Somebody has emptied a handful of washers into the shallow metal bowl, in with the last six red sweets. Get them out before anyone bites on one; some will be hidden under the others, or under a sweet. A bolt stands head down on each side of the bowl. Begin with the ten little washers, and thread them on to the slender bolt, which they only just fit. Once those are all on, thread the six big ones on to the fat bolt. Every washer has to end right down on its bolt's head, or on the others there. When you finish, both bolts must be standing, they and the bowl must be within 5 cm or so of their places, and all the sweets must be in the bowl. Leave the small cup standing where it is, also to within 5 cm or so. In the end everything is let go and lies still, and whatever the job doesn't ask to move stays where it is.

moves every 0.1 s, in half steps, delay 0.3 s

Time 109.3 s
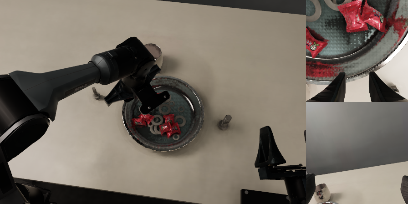C566 R570625295494497600595530507100 L492673336489599512419498441027

L588500481493528493500
L582500482493526493500
L561498484493520495500
L551498486495518495500
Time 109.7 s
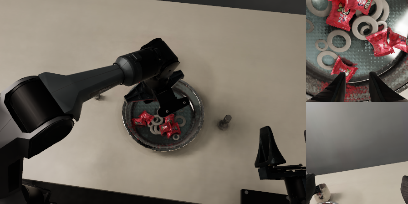C566 R570625295494497600595530507100 L506674334493599510411499455027

L545496486497516494500
L543496489497514494500
L539496489497512494500
L533496488497510494500
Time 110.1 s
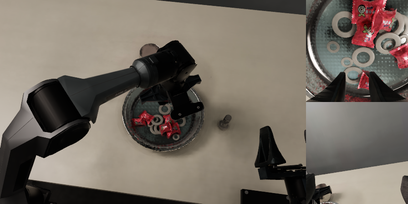C566 R570625295494497600595530507100 L516675333497600509406501465027

L527496489497510494500
L525496489497510494500
L525494493499508494500
L527494493499508494500
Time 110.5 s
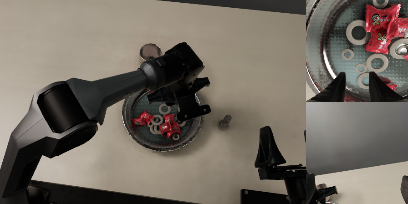C566 R570625295494497600595530507100 L521675332500600510404503471027

L525494493499508494500
L519494494498506496500
L515494494
L511494495
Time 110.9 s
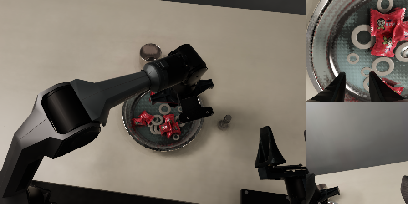C566 R570625295494497600595530507100 L524676331502600510403504475027

L507494493
L507494493
L507494493
L505494493
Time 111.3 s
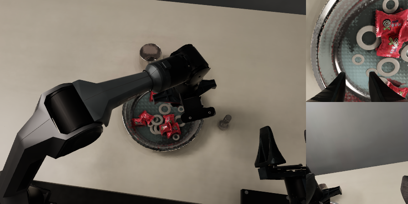C566 R570625295494497600595530507100 L525676332503599510403505476027

L501496496
hold
hold
hold
